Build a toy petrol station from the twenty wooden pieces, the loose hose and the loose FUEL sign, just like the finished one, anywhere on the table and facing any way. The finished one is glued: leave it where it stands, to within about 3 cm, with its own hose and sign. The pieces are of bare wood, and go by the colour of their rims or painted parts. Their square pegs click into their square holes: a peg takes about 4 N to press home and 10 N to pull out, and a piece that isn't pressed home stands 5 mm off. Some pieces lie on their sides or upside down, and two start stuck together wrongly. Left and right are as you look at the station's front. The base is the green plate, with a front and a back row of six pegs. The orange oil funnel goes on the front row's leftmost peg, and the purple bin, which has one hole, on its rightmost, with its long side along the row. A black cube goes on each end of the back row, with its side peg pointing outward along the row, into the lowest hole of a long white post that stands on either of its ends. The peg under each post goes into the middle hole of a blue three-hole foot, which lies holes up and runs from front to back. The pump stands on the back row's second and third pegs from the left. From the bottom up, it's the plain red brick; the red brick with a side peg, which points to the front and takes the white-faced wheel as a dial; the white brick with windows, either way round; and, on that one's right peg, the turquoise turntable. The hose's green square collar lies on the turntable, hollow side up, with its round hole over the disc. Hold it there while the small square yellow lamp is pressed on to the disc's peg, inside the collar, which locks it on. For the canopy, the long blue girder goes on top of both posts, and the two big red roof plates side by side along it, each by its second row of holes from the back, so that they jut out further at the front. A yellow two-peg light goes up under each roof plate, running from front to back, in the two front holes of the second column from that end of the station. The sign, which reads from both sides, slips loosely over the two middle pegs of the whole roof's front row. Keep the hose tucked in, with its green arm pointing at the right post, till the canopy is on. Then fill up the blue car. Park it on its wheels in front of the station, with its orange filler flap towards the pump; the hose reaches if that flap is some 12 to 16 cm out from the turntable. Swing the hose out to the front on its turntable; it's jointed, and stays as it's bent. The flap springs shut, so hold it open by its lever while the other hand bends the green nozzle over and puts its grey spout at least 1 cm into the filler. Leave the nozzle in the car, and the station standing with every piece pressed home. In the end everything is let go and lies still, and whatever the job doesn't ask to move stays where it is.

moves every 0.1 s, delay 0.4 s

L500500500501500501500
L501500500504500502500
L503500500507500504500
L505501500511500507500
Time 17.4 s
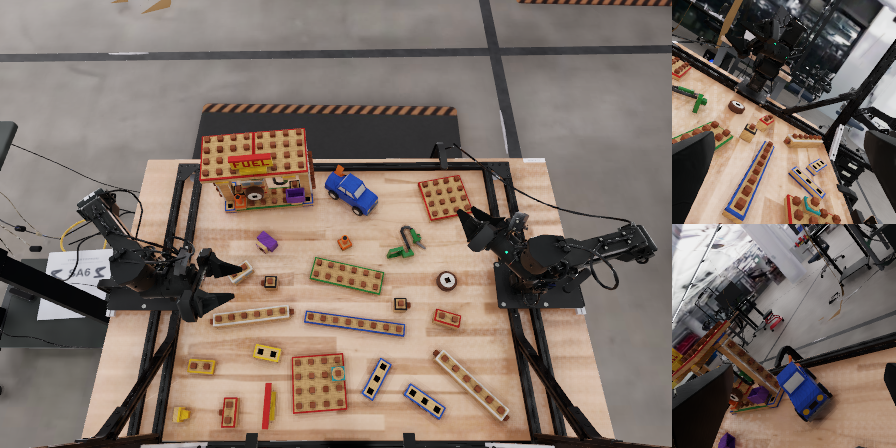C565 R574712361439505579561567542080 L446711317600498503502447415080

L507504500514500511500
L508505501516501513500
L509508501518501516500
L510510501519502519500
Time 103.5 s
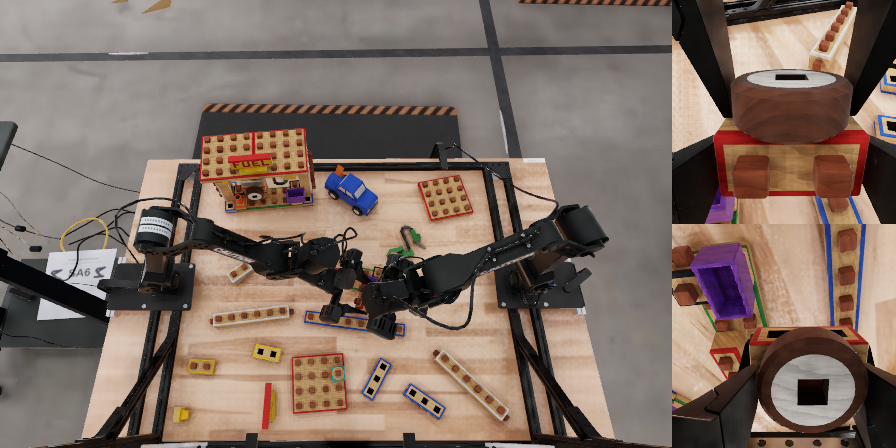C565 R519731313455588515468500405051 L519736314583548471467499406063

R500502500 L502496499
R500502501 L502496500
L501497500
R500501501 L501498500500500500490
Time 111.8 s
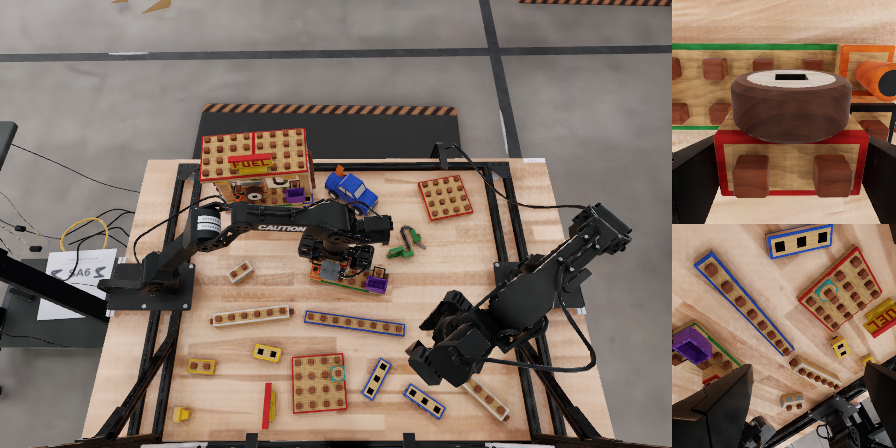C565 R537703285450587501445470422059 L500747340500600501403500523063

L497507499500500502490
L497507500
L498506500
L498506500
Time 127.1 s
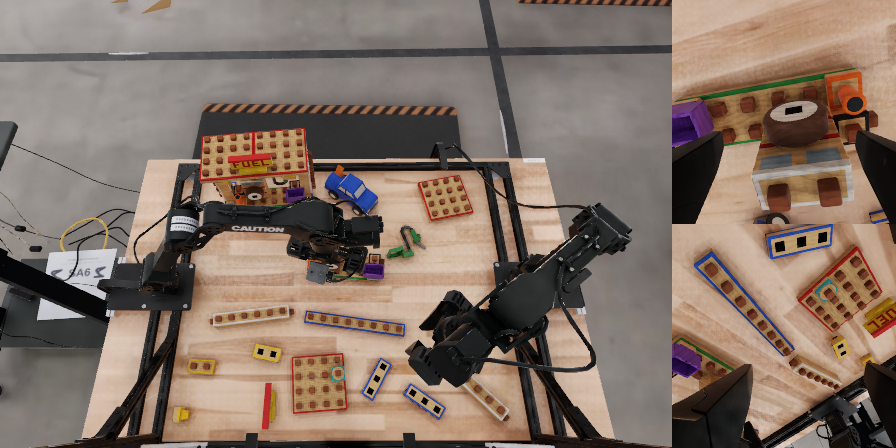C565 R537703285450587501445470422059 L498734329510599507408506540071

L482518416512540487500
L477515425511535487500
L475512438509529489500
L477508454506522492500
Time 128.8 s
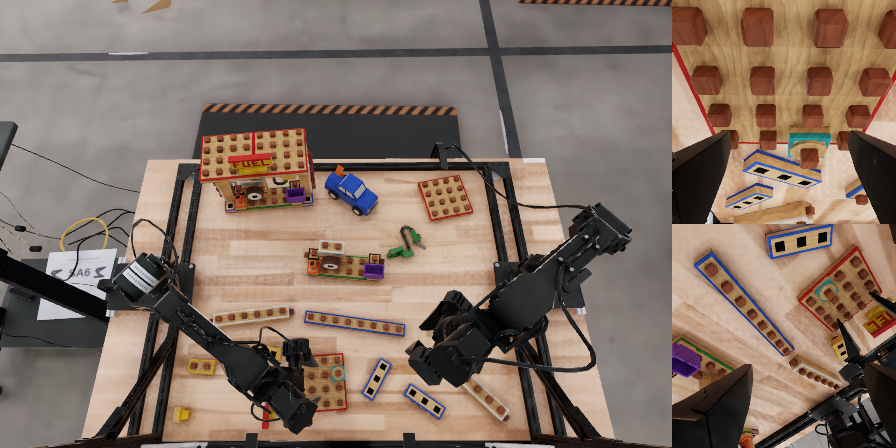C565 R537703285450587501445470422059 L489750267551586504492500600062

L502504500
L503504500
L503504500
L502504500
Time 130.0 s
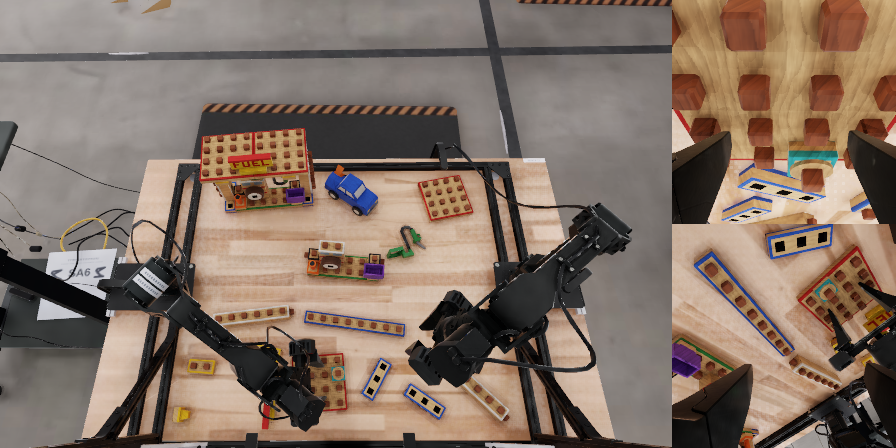C565 R537703285450587501445470422059 L492755267550586504492500600062

L502504500
L501502500500500500470
L501501500500500500469
L500500499500500500481
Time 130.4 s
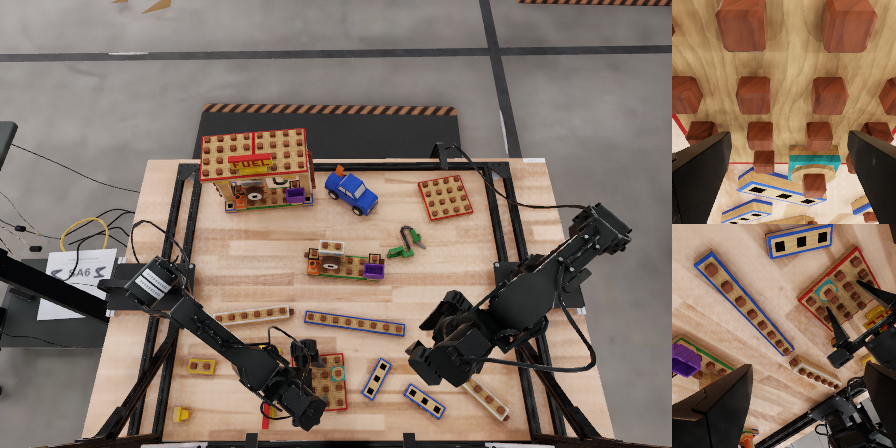C565 R537703285450587501445470422059 L492756267550586504492500600062

L500499499500500500487
L501500500500500500487
L500500500500500500487
hold
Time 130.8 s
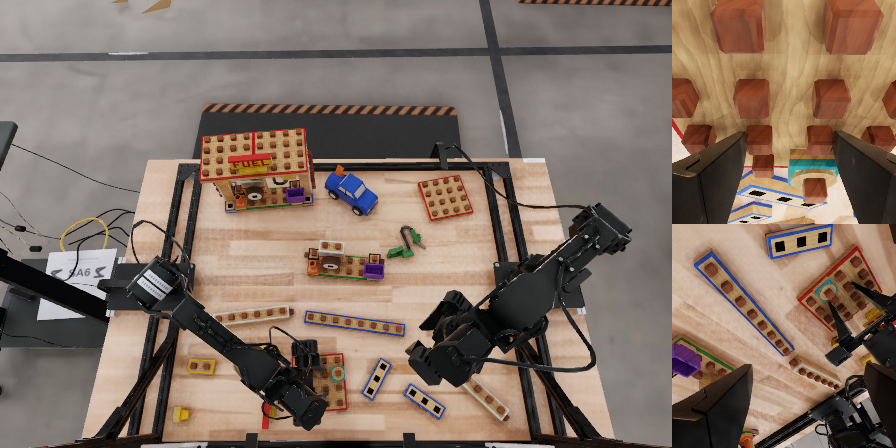C565 R537703285450587501445470422059 L493757267550586504492500600045

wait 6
R499501500499501500500
R498501500498502500500
R496504498497505500500
R494506496495507501500
R492508495493510501500
R490509495492512502500
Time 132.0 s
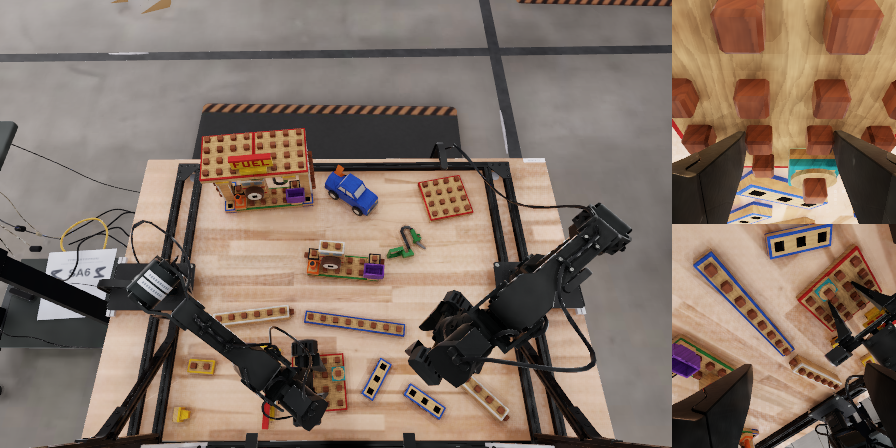C565 R536703286450587501444469423059 L493757267550586504492500600046

R489510494490514502500
R487512493489516502500
R486514493488517502500
R486516493486519502500
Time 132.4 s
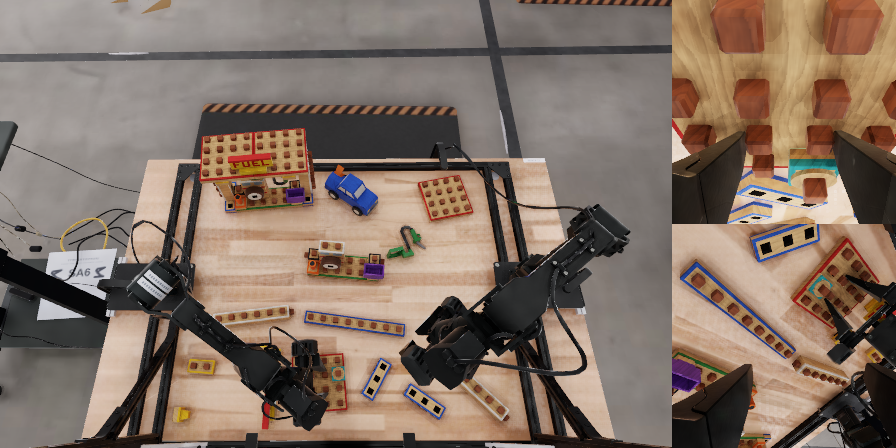C565 R534706284449586500436462434059 L493757267550586504492500600046

R485518493485520502500
R484518493484522503500
R484519492484522503500
R485520493483522503500
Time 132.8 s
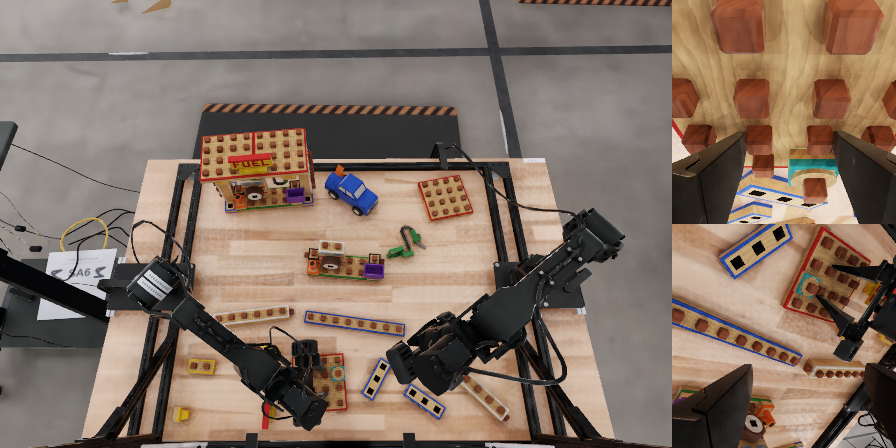C565 R529711281447585499425453454059 L493757267550586504492500600046

R485520494482523503500
R485521494481523502500
R485520494480523502500
R486521495480523502500
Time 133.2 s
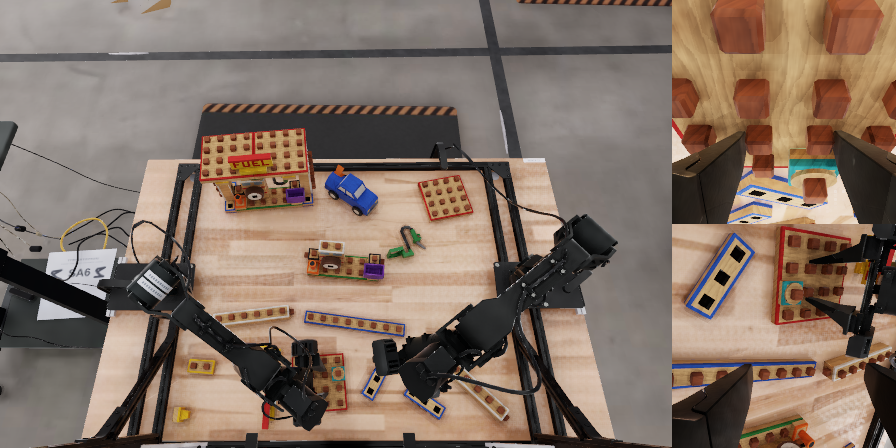C565 R523718279443582498418443489059 L493757267550586504492500600046

R487521495480523502500
R488521495480523503500
R489520496480522503500
R490520498481522502500
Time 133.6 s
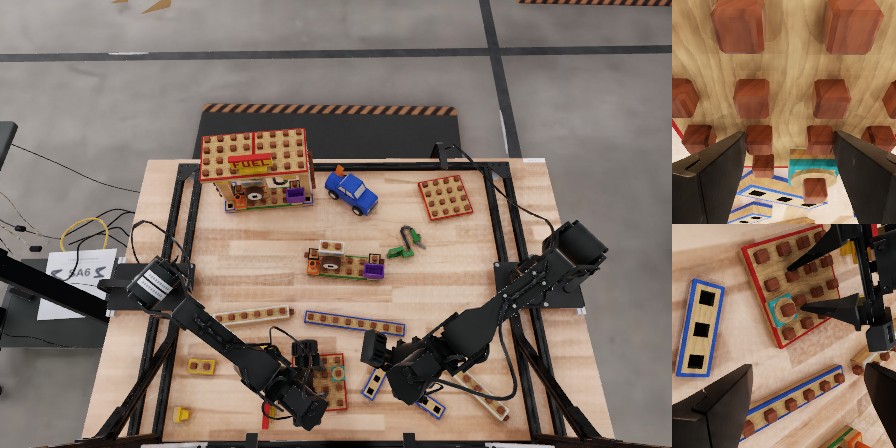C565 R517728276439579497425444535059 L493757267550586504492500600046

R490519499481521502500
R491518498481519502500
R492517499482518502500
R494515500483517502500
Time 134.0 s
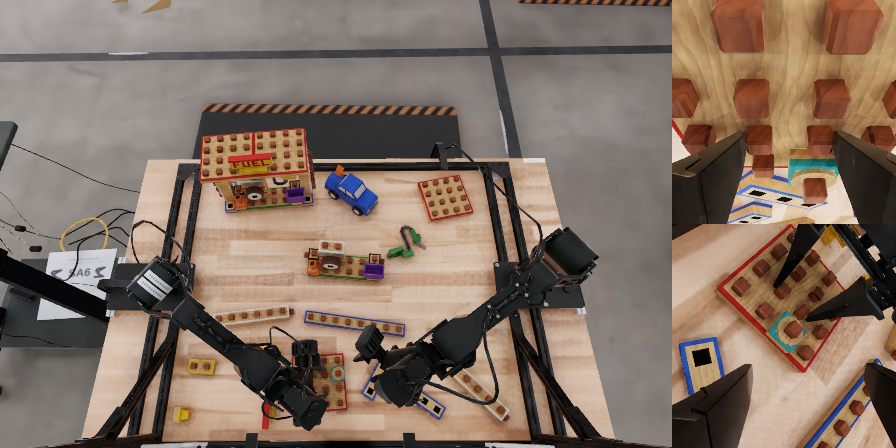C565 R513735274435576496441453566059 L493757267550586504492500600046

R494515500484516501500
R495513500485514501500
R496512501486513501500
R497511501488512501500
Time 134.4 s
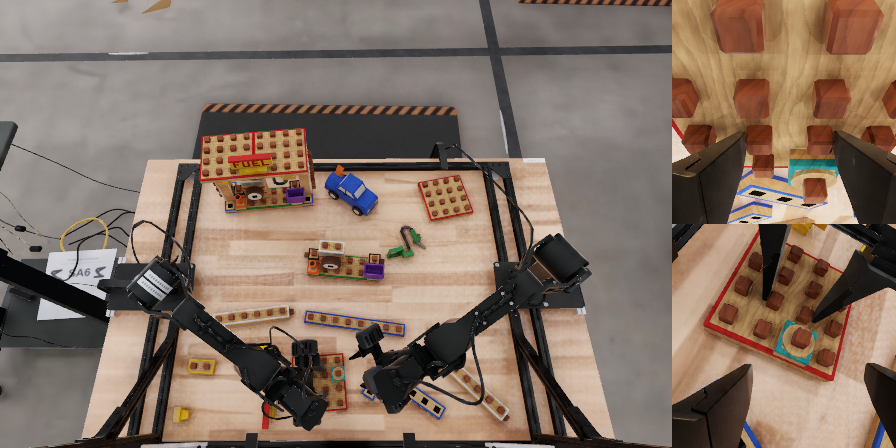C565 R510743274432573496466474591059 L493757267550586504492500600046

R497509500490509501500
R498507501493507501500
R498505500495505500500
R499503500496503500500
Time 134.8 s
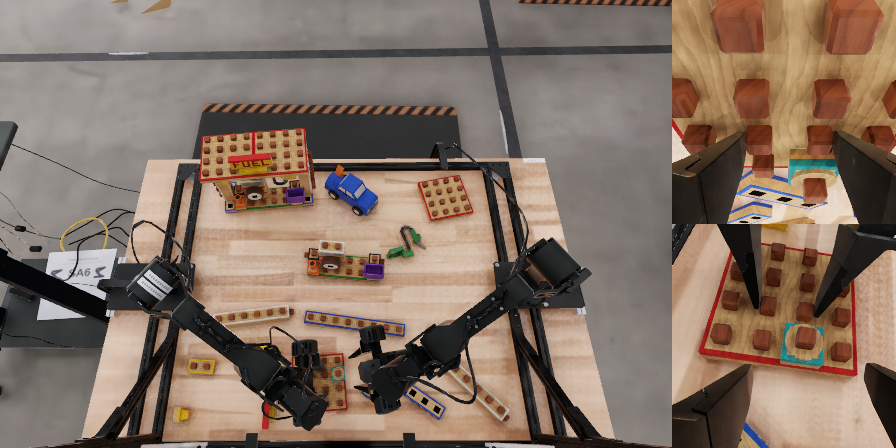C565 R508747274430572495483490598059 L493757267550586504492500600046

hold
hold
hold
hold
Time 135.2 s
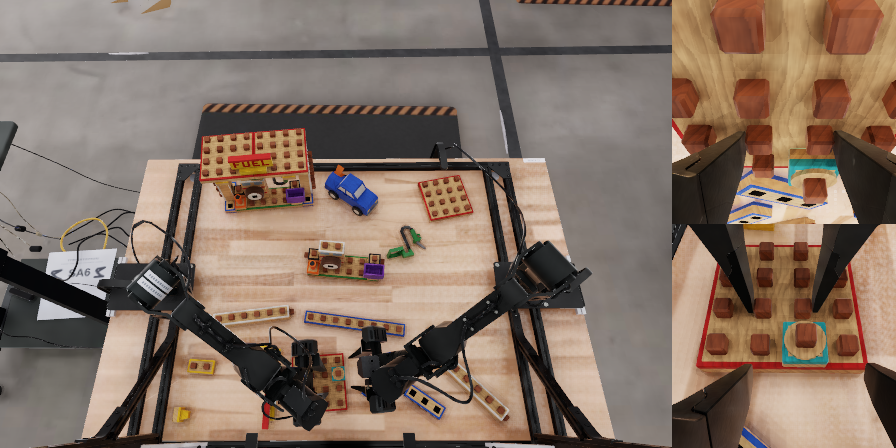C565 R508750274429571495492498600059 L493757267550586504492500600046

hold
R497503499500500500477
R494507499501500500477
R491511499501500500486
R489511499
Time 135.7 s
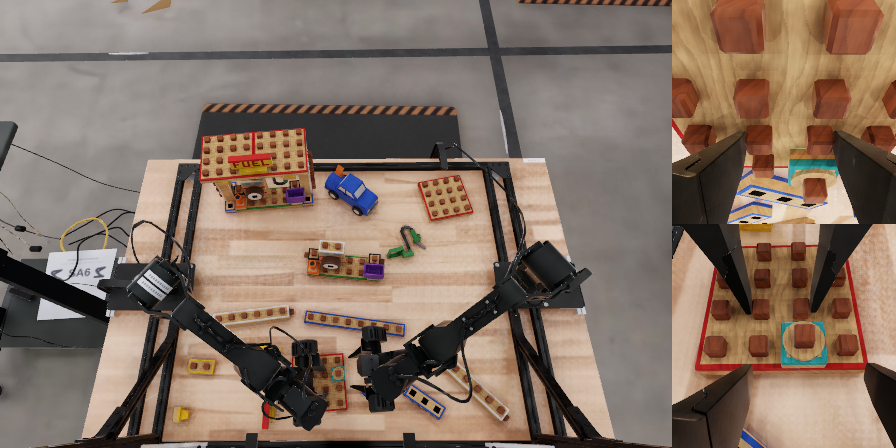C565 R508750274429570495493500600059 L493757267550586504492500600046

R491508500
R492508500
R491509499
R491509500
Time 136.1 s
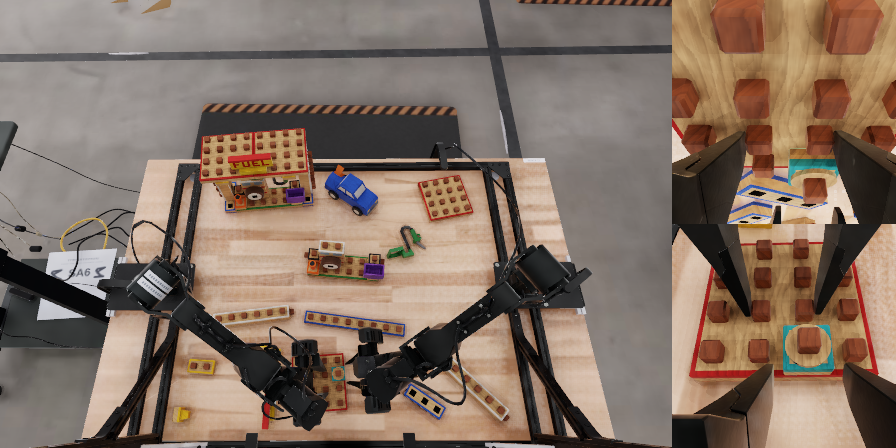C565 R504753274429570496493499600036 L493757267550586504492500600046

R495505500500500500482
R498502500500500500482
R500501500500500500488
R500500500500500500488
